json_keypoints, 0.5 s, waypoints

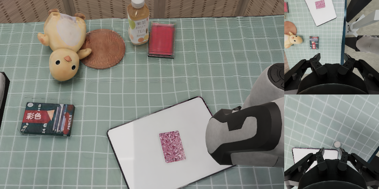R 424 -273 52, 2 -2 -100, -91 -42 -1, 56. L 327 255 310, 0 -1 -100, -100 -1 0, 85. Camera 103 -13 867, 50 0 -87, -1 -100 0
{"right": {"points": [421.8, -270.3, 172.4, 458.5, -256.7, 52.8, 389.7, -288.7, 52.2]}, "left": {"points": [327.1, 256.1, 430.2, 275.0, 254.0, 310.0, 379.9, 255.1, 310.3]}}

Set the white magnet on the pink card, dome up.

{"right": {"points": [416.7, -297.8, 165.1, 454.4, -294.3, 45.1, 378.4, -300.6, 45.2]}}
